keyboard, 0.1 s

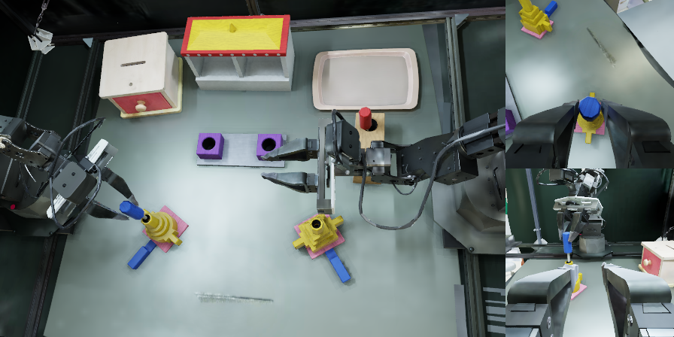R -95 643 242, -100 0 7, 7 2 100, 22. L -350 679 194, 55 75 -37, -57 1 -82, 23. Camera 854, -17 92 35, 98 18 0

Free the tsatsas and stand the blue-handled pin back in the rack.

L> f4 x13
